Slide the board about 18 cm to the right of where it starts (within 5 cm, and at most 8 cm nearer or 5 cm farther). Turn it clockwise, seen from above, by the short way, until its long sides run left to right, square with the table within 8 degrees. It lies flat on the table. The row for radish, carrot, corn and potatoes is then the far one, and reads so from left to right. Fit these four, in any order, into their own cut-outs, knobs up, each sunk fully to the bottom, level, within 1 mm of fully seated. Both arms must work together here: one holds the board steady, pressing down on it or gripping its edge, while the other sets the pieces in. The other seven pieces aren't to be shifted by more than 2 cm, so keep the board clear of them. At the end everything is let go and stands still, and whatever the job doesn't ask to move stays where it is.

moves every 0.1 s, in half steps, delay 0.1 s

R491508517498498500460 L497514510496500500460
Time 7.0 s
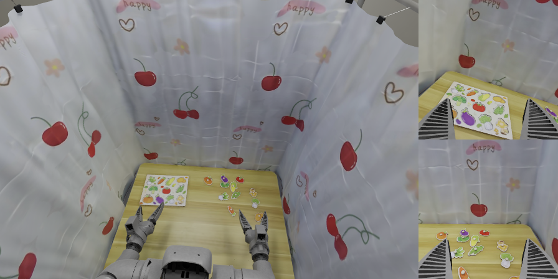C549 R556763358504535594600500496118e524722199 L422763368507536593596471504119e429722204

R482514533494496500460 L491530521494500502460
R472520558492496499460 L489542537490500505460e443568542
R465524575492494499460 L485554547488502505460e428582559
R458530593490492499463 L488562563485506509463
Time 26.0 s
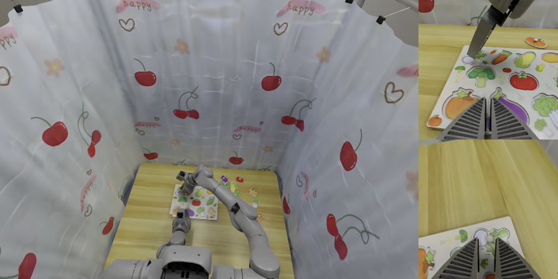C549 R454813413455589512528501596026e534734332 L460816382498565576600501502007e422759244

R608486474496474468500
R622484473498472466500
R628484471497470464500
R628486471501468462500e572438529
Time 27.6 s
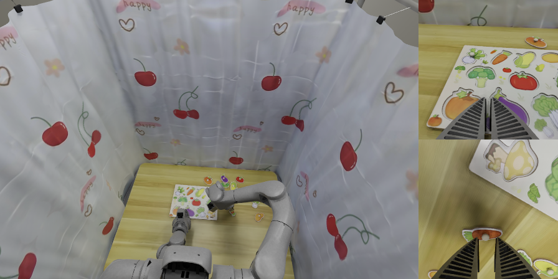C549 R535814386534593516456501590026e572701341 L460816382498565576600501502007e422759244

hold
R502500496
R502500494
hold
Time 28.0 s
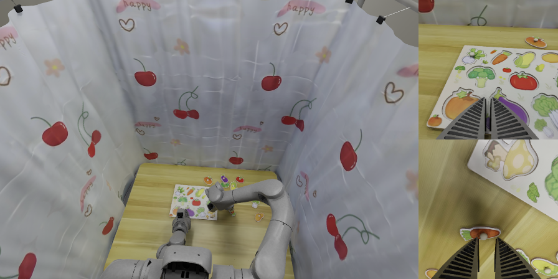C549 R535814386535592517455500589026e571700342 L460816382498565576600501502007e422759244

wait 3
R502504498
R504508496
R504512494
R502510494
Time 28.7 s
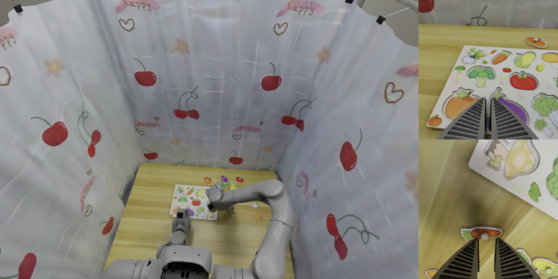C549 R536815386535592517456500590026e571700342 L460816382498565576600501502007e422759244

R502512496e494490504
R502514498e492490507
R496504506
R498502502
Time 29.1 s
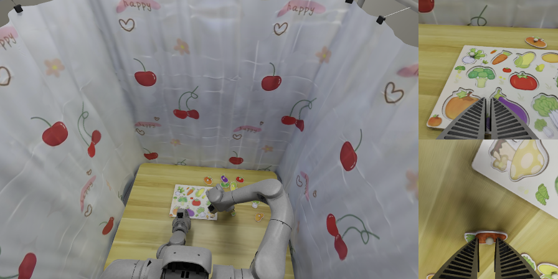C549 R536817385535592517456500590026e571699342 L460816382498565576600501502007e422759244

hold
hold
hold
R500500500500500500474
R500500500500500500474
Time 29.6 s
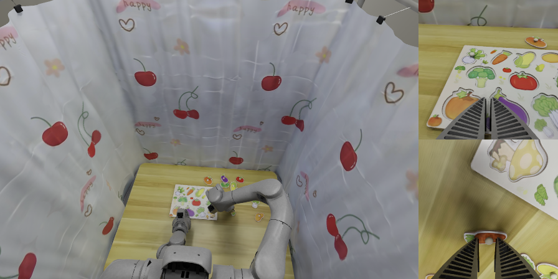C549 R536817385535592517456500590019e570699342 L460816382498565576600501502007e422759244

R500500500500500500489
R500500500500500500489
R500500500500500500489
R496488502
R492476503500496500490
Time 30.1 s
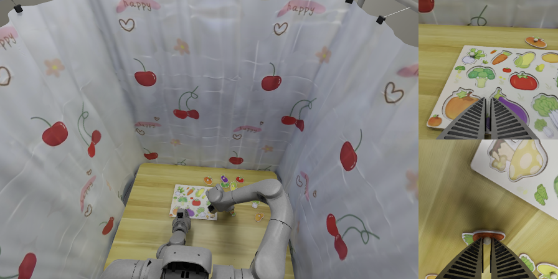C549 R536817385535592517456500590012e570699342 L460816382498565576600501502007e422759244

R475472510500482500490
R461476517500470500490
R446478526500458500490
R436482531500450500490e481454513
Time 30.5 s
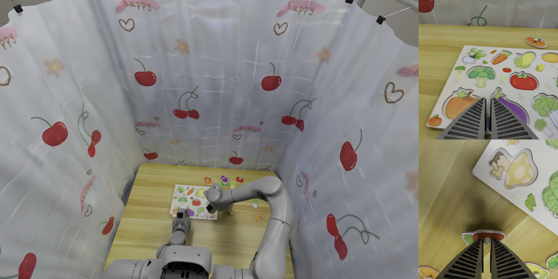C549 R531813387532592521443501582012e569694343 L460816382498565576600501502007e422759244

R426484535502444500490e479456512
R418484538502442500490
R418490538502440500490
R421492540502440500490
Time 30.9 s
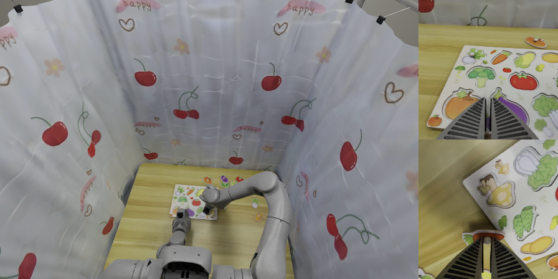C549 R516811394522592532416501555012e566687346 L460816382498565576600501502007e422759244

R422492536502442500490
R422492536502442500490
R424494535500440500490
R424496535500440500490
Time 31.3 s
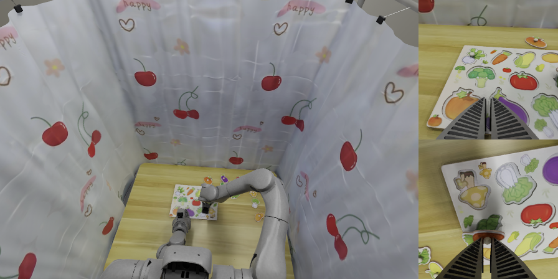C549 R500810401506592539401500516012e562682347 L460816382498565576600501502007e422759244

R426496535502442498490
R428498533502442498490
R428500531502442498490e472508506
R432500531502444498490e468514506
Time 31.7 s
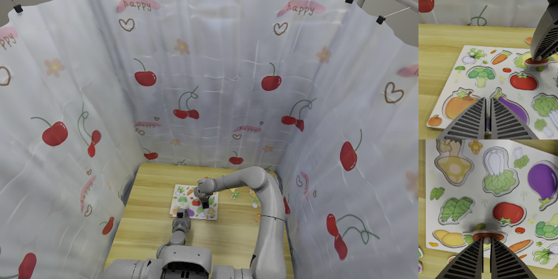C549 R484810408489591539403500474012e556680348 L460816382498565576600501502007e422759244

R437508522498450500490
R443508520498454498490
R457510515500462498490
R463512511500468498490
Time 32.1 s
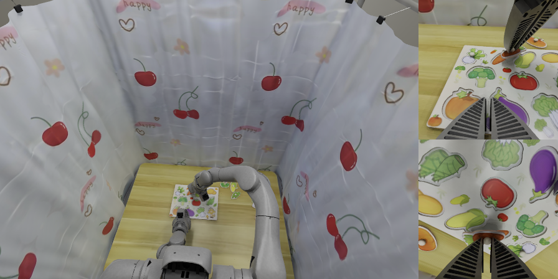C549 R471810414476591533418499443012e549682349 L460816382498565576600501502007e422759244

R474518508500476498490
R482520505500484498490
R494520498500492498490
R500518496
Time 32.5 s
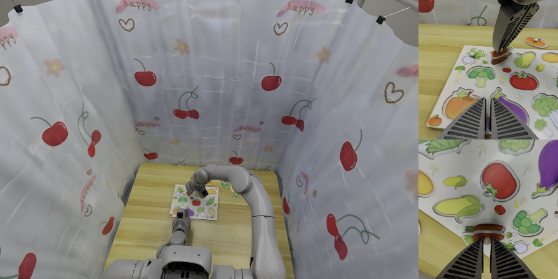C549 R466812416472591530427499432012e544686350 L460816382498565576600501502007e422759244

R502512496
R500506498
hold
hold
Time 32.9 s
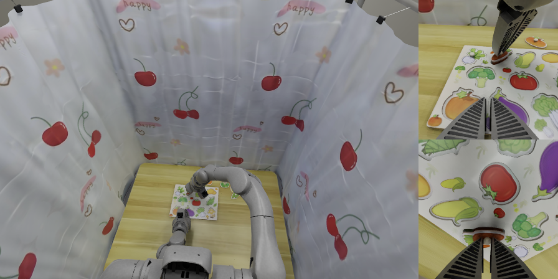C549 R466814415472591529427500431012e544687350 L460816382498565576600501502007e422759244

hold
hold
hold
R500504500498500498490
R500506500496500496490
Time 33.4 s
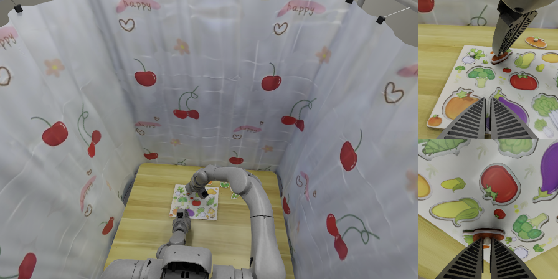C549 R466814415472591529428500431012e543687350 L460816382498565576600501502007e422759244

R500508494
R499508492
R499508492
R502508494
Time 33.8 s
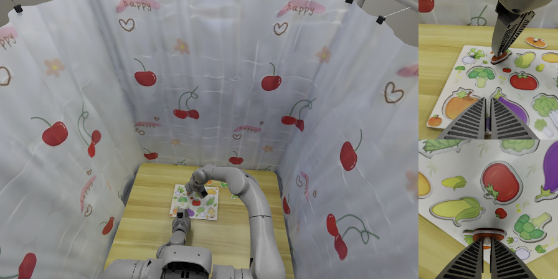C549 R465815416473592528428500431012e541688350 L460816382498565576600501502007e422759244

R502506494
R502504496
R502504494
R502504494
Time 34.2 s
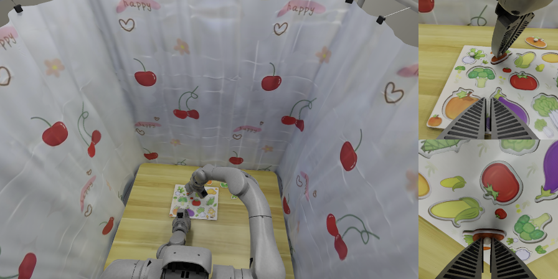C549 R465815416473592528428500431012e541689349 L460816382498565576600501502007e422759244

R502504494
R502504494
R502502496
R502502496
R502502496
R502502496
R502502496
R502502496
R502502496
R501502492
R501502490
R501502490
R501502490
R501502490
R501502492
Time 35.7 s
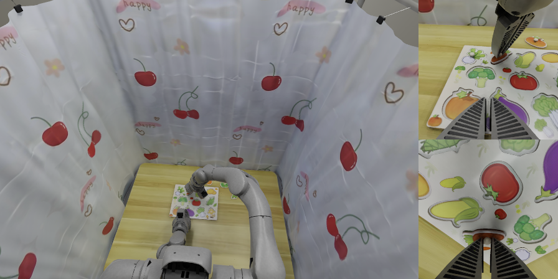C549 R465815416473592529428500431012e542689350 L460816382498565576600501502007e422759244

R501502492
R501502492
R501502492
R501502492
R501502492
R501502492
R501502492
R501502492
R501502492
R503502490
R503502488
R503502488
R502500494
